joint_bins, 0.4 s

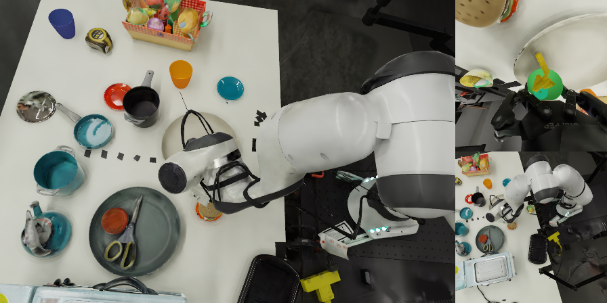R joints 13 36 -17 -119 -32 131 142, 475 -141 63, -31 -54 -78, 89 -46 -3, 75. Camera 548 233 963, -11 -38 -92, -99 -6 15

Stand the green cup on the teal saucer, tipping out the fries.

136 148 126 157 127 100 130 102
